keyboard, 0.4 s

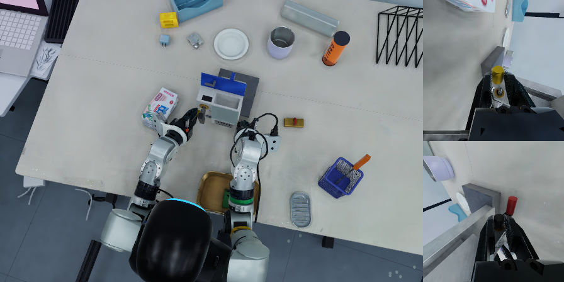R 85 1055 358, -1 76 65, -22 63 -75, 16. L -53 1064 398, 48 41 78, 11 -91 41, 19. Camera 1130, 0 96 28, 100 0 0

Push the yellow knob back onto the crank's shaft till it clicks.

R> x6 L> r1 x12
